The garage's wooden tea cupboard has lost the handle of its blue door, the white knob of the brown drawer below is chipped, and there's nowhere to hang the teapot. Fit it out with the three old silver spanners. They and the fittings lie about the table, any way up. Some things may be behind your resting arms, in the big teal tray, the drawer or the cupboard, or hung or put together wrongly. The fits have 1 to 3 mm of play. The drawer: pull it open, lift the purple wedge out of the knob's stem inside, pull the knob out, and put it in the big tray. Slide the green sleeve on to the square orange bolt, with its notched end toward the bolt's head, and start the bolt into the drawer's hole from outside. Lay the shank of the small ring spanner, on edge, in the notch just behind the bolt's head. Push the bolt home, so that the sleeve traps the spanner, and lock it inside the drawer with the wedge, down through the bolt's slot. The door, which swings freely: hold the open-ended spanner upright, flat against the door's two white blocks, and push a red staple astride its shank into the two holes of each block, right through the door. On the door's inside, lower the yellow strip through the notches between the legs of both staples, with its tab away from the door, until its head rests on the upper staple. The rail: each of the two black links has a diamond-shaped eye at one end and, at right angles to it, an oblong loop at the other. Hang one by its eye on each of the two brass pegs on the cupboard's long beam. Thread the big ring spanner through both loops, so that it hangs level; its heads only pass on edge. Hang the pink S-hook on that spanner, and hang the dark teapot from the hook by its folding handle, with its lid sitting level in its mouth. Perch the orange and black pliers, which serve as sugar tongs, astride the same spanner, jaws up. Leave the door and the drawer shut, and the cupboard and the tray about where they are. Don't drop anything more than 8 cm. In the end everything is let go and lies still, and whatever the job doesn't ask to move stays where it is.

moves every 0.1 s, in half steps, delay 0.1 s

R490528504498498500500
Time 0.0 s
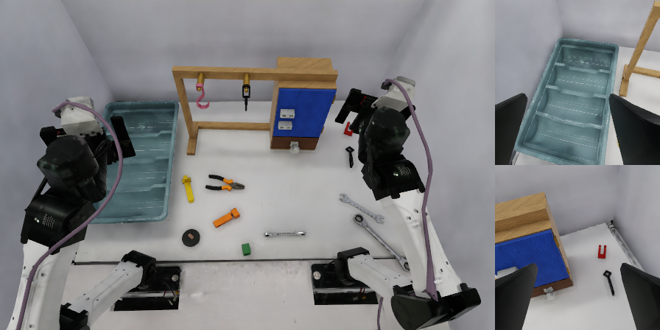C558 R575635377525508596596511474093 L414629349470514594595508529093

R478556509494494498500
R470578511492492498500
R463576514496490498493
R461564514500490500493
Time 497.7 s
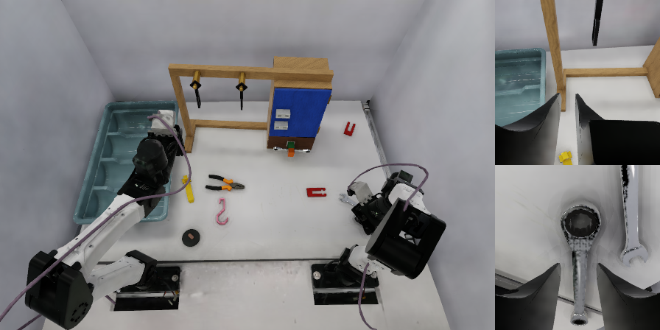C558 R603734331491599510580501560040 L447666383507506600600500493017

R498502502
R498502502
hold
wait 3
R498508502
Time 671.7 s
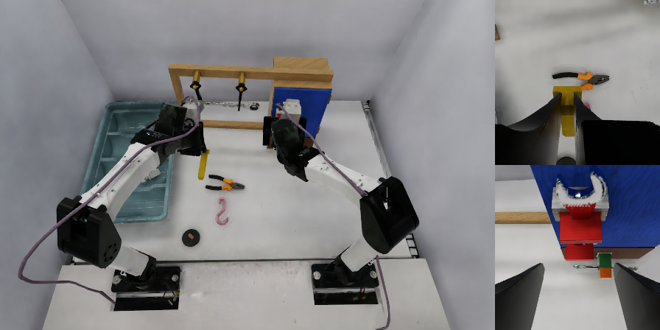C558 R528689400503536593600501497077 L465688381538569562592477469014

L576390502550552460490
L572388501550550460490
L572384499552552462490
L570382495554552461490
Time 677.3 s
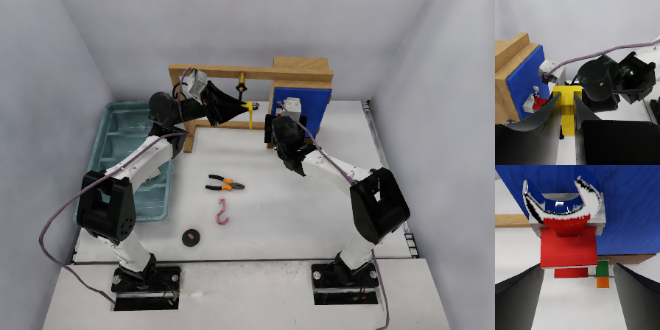C558 R530694406506537593600499494077 L498640382596476512513499401014

R487480517504496504500 L500504502
R487480515504496504500 L500504502
R487482515504496504500 L500504502
R487482515504496504500 L500504502
R487482515504496504500 L500504502
R487482515504496502500 L500504502
R487482515504496504500 L500504502
R489484515 L500504502
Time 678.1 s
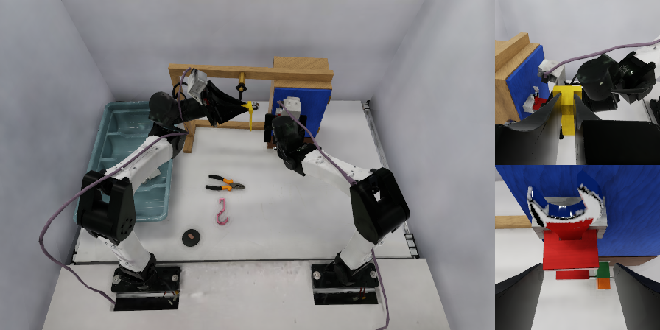C558 R530693406505537593600500495077 L498640382596476512513499401014

R491488512 L500504502
R490488510 L500504502
R490488510 L500504502
R490488510 L500504502
R490488510 L500504502
R490488510 L500504502
R490488510 L500504502
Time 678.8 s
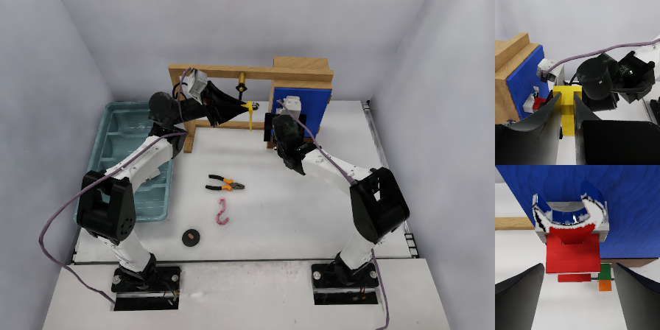C558 R529692407504536593600500495077 L498640382596476512513499401014

R494492506 L500504502
R498496502 L500504502
hold
hold
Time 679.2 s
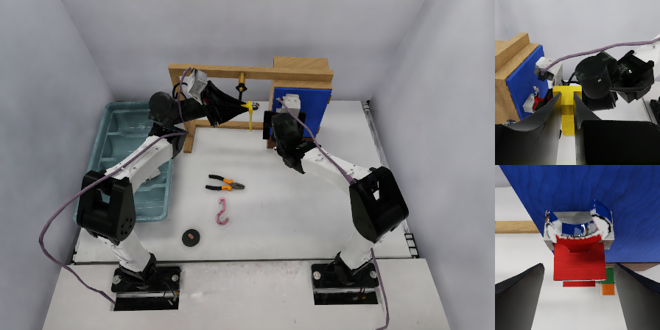C558 R528691408503535593600501496077 L498640382596476512513499401014

L502504500
R500502506
R501504512
R501506518
R501504514 L500504502
R499504514
R499502514 L500504502
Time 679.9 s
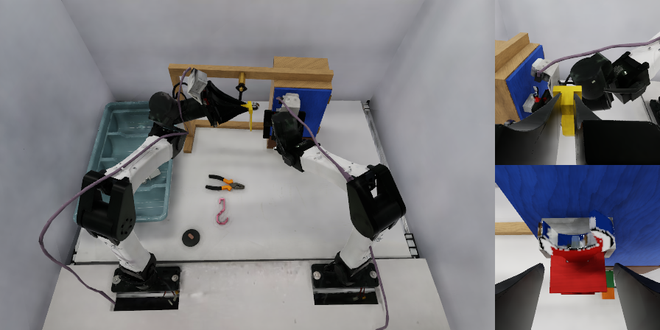C558 R529692410503536593600501496077 L498640382596476512513499401014

R497500514
R498500510
R498498504
R498496502
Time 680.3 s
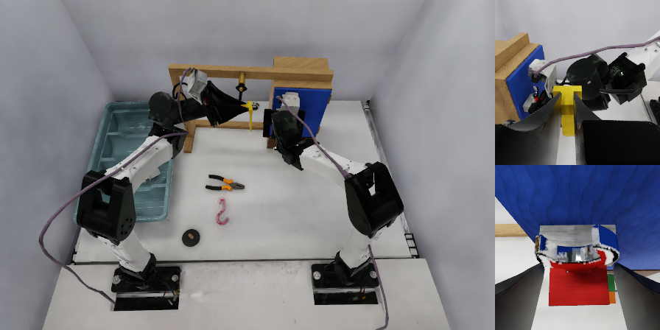C558 R529693411503536593600501496077 L498640382596476512513499401014

R498496502
hold
hold
hold
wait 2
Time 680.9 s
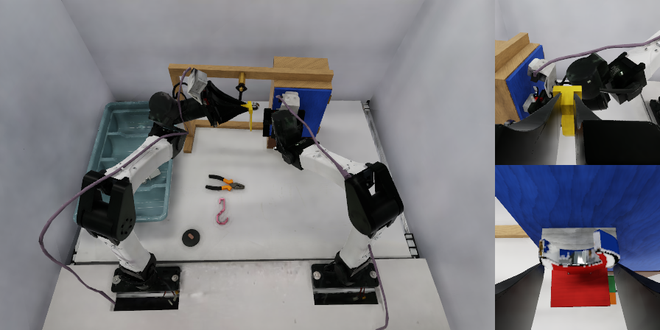C558 R528692412503535593600501496077 L498640382596476512513499401014

hold
hold
R500500500500500498460
R500500500500500498460
R500500500500500500460
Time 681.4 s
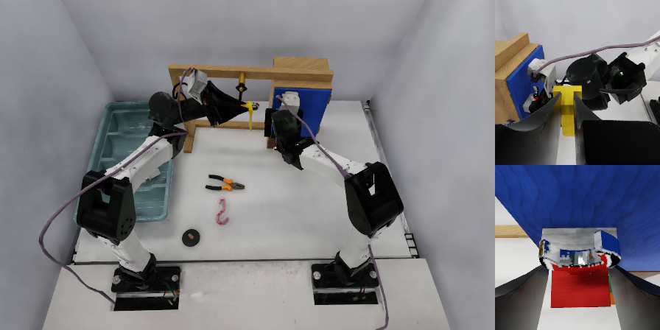C558 R529693412503535593600501496056 L498640382596476512513499401014

R498500498500500500460
R498500498500498500460
R498500498500498500460
R498500490500492500490
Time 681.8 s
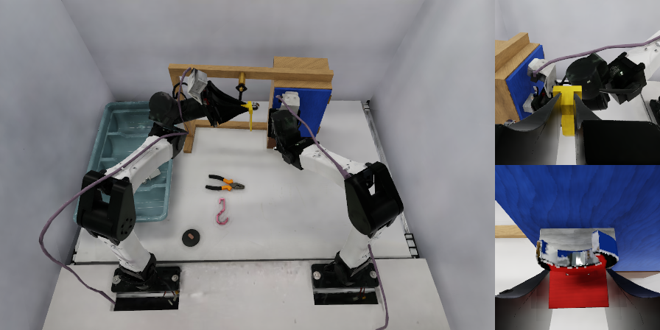C558 R529693412504535593600500496046 L498640382596476512513499401014

R497500480500484500490
R500500464500470500490
R504502448500458500490
R507502440500450498490
R509502438500448498490
R513502437500446500490
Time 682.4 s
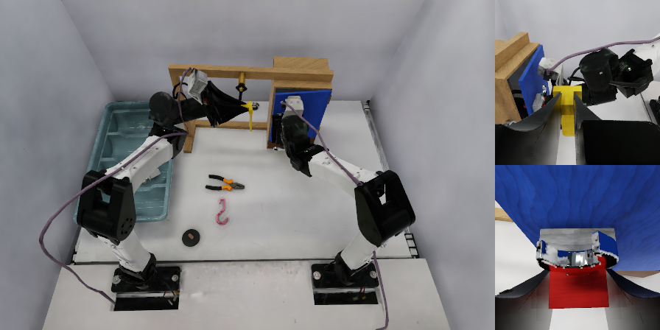C558 R530693406488536593599500513046 L498640382596476512513499401014

R515502437500446500490
R519502439502446500490
R521502441502446500490
R525502443502446500490
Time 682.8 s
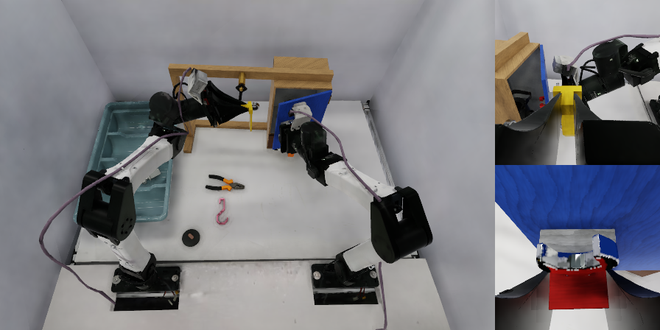C558 R532693398466536587593500537046 L498640382596476512512499401014

R527502445502446500490
R530504447502446500490
R534502448502448500490
R536502452502448500490
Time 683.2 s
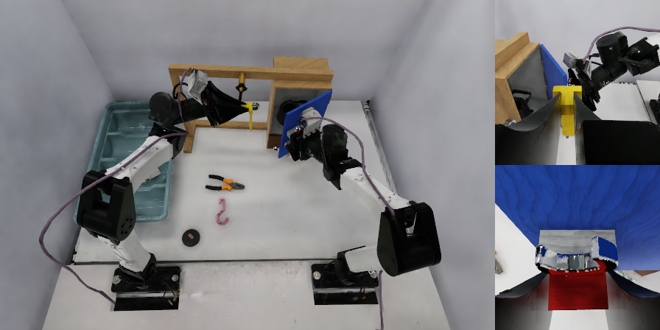C558 R537693390445537575581501559046 L498640382596476512512499401014

R538504452502448502490
R540504456502448502490
R542504460502448500490
R544504464500448498490
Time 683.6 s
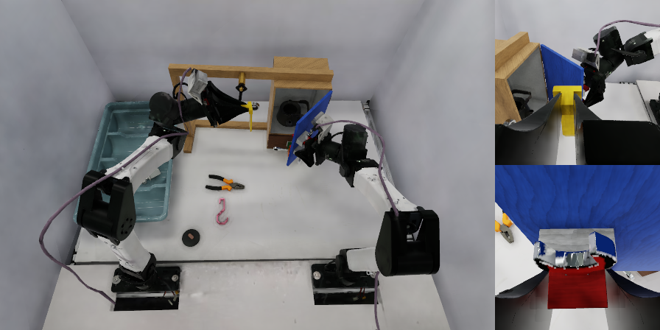C558 R543693384428536560564501577046 L498640382596476512512499401014

R546504466500448498490
R531502475500462500490
R529502479500466500490
R527502483502470500490
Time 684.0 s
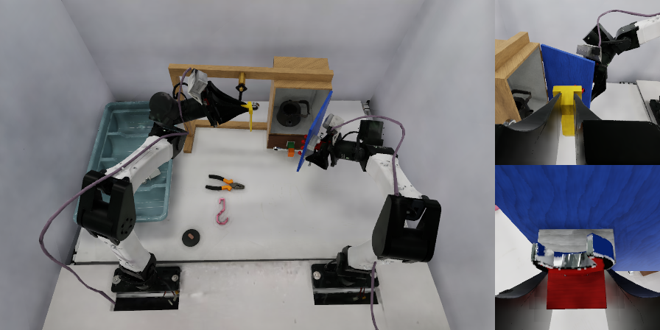C558 R550693380417536542546502589046 L498640382596476512512499401014

R529502483502470500490
R521502485502478500490
R517502487502480500490
R516502489502482500490
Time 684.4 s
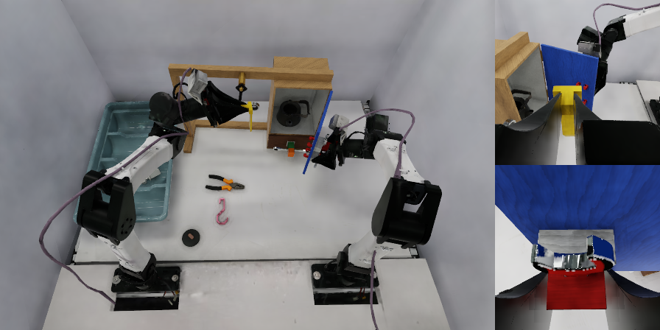C558 R554693379412537531534502594046 L498640382596476512512499401014

R518502489502482500490
R518502489500482502490
R516502489500484502490
R516502489500484504490
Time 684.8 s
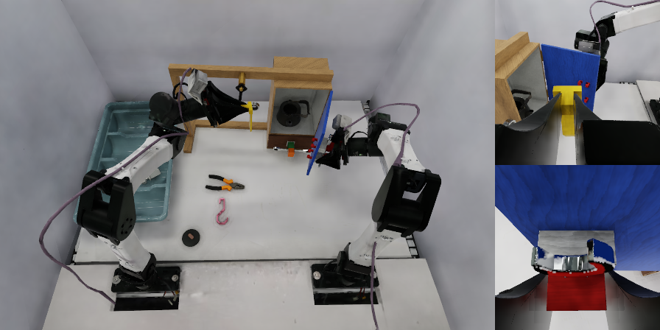C558 R556693378410537524526502596046 L498640382596476512512499401014

R510502492502490504490
R504502494502494504490
R500502494
R500502494
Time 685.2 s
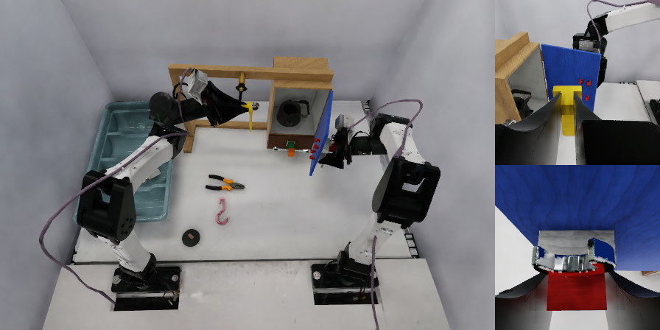C558 R558693378409537520522501598046 L498640382596476512512499401014

R500502494
R500502494
R498500494
R498502494
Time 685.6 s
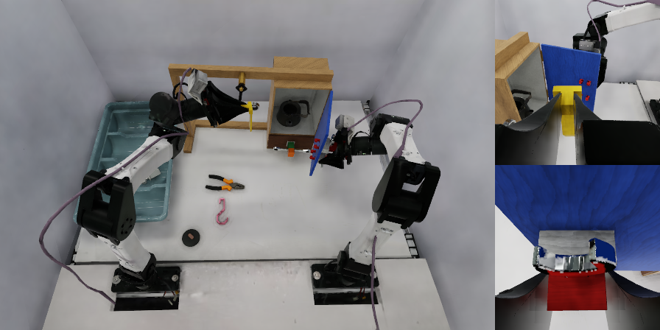C558 R558693378409537520522501598046 L498640382596476512512499401014

R498502494
R498502494
R498502494
R498500494
R498500494
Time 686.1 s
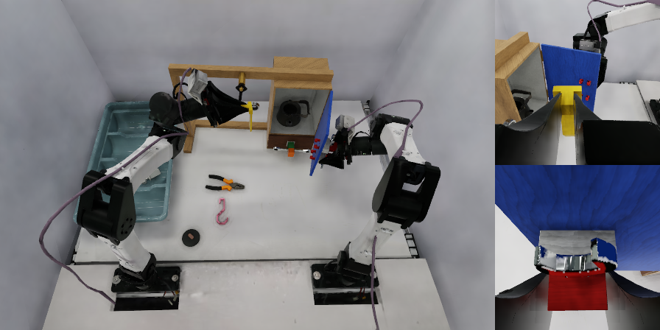C558 R558693378409537520521501598046 L498640382596476512512499401014

R498500494
R498502494
R498502494
R496502494
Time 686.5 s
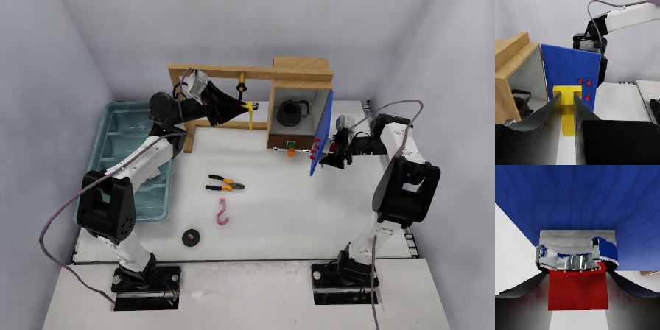C558 R558693378409537520521500598046 L498640382596476512512499401014

R496500496
R496502494
R496502494
R496500496
R496502496
R496502494
R496502494
R496502496
R496502494 L530502499500506500490
R496502494 L560506497502512500490
R496502496 L582506496502516500490
R496502496 L594496496504518498490
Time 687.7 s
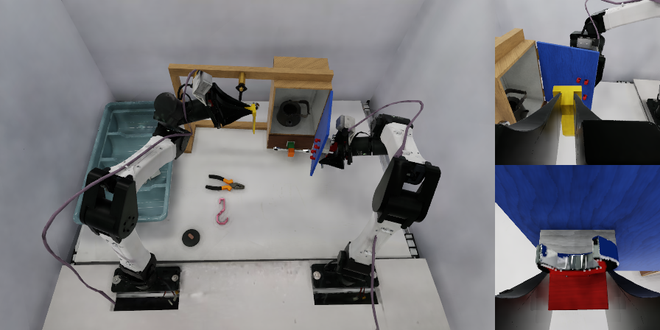C558 R559693378409537520521500598046 L503643381597478509509496400014

R496500494 L590482498508516496490
R496500494 L584476500510514496490
R496502494 L586478502508514496490
R496502494 L588484502506514496490
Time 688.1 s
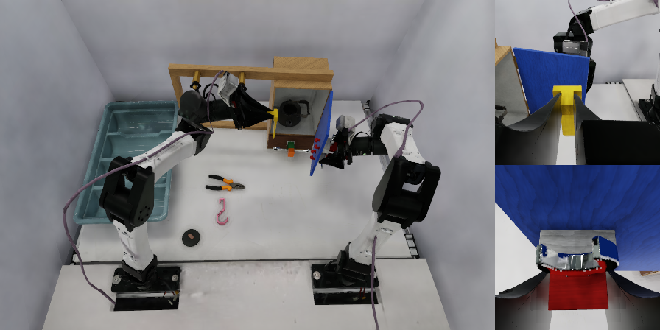C558 R559693378409537520521500598046 L518645380597478498497497400014

R496502496 L586486502506512498490
R496500494 L588488500504514498490
R496500494 L586488500504512498490
R496502496 L582486500504512498490
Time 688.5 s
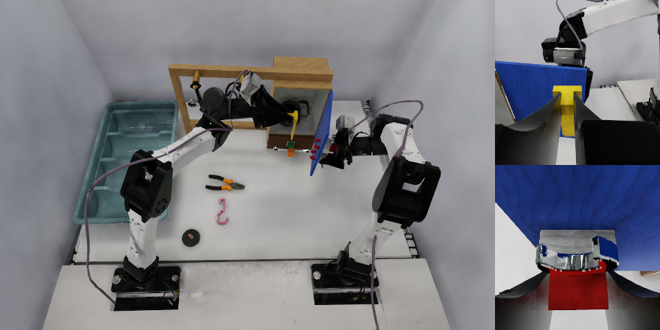C558 R559693378409537520521500598046 L531646380597477489488498401014

R496500496 L558488499502508498490
R496502494 L548488500502508498490
R496500494 L540484500502506498490
R496502494 L540480500504506498490
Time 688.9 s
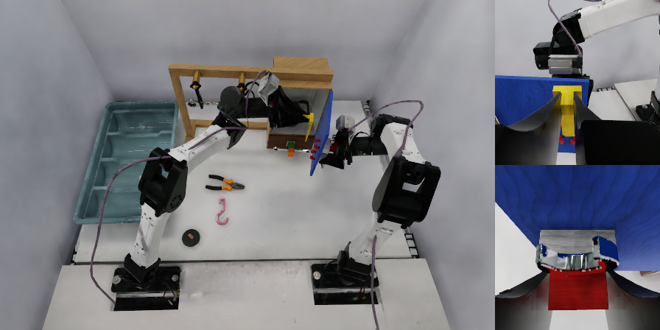C558 R559693378409537520521500598046 L541648380596477483482499402014

R496502494 L538482494502506498490
R496502494 L532486493500506500490
R496500496 L526486495
R496502494 L522484497500504500490
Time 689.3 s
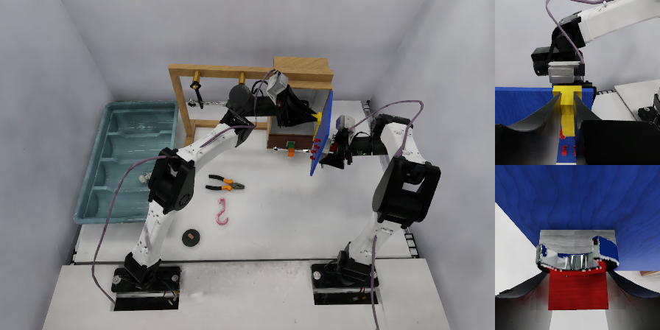C558 R559693378409537520521500598046 L547648380595477480480500402014

R496502494 L522484497502504498490
R496500496 L522484495502506498490
R496500496 L520486493
R496500496 L514486491
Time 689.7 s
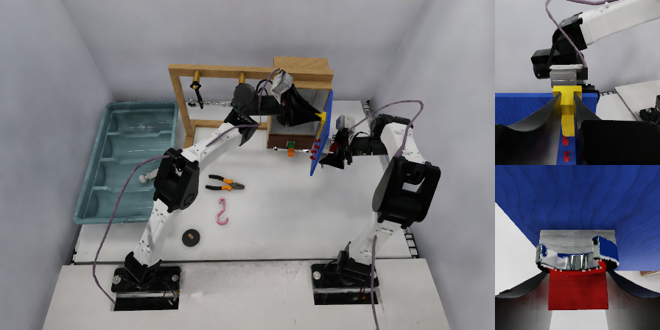C558 R559693378409537520521500598046 L550648381595476479478500402014

R496502496 L508484490
R496502494 L504480490
R496502496 L504480492
R496500496 L502482492
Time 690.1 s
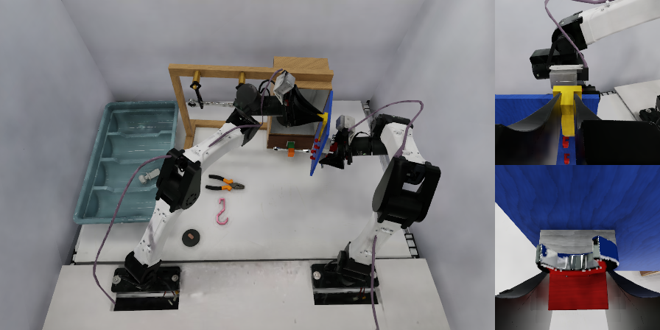C558 R559693378409537520521500598046 L551648381595476478478500403014

R496502496 L502490494
R496502494
R496500496
R496500496
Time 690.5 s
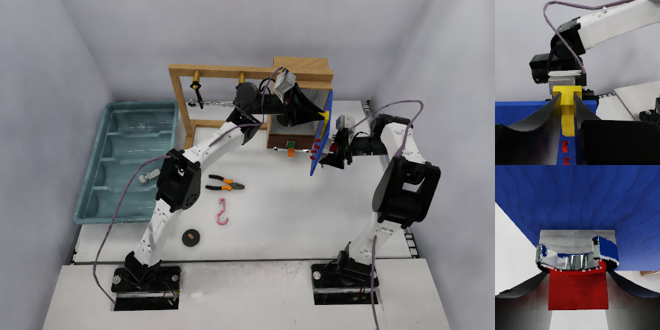C558 R559693378409537520521500598046 L551646380594476478477501403014

R496502496
R496502496
R496502496
R496500496
R496500494
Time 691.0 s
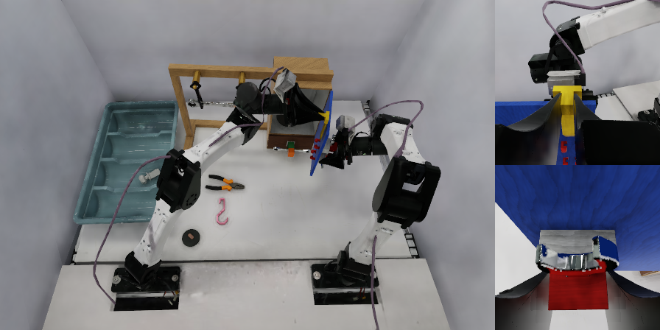C558 R559693378409537520521500598046 L551646380594476477477500403014

R496502496
R496502496
R496502494
R496502496
R496502496
R496500496
R496502496
R496500496
R496502496
R496500496
R496502496
R498500496 L500506500
R498500498500500500490 L500512500
R500500500 L502516500
L502522500500498500490
L502528500
L502532500
L502524500
